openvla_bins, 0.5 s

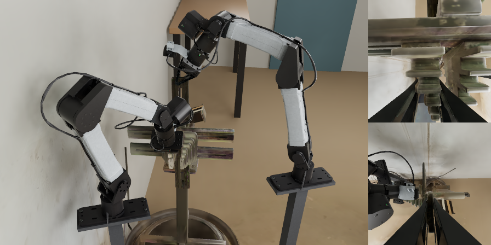R -18 -140 1236, -55 67 50, 10 -54 83, 12. L -52 94 1271, 5 47 88, 100 5 -8, 34. Camera 1763, 0 -86 -51

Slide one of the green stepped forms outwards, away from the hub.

127 128 128 128 127 128 23 109 128 129 128 129 128 67
